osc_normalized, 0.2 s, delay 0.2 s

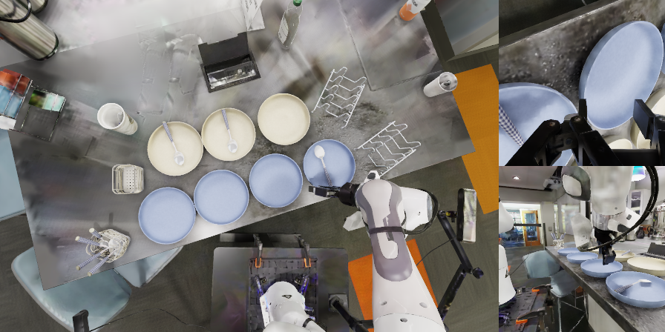R 456 -87 111, 12 59 -80, -5 81 59, 52. Camera 450 206 988, 10 -6 -99, 2 -100 6

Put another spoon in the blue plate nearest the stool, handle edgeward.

[-0.062, 0.339, 0.015, 0.061, 0.232, -0.087, -0.23]
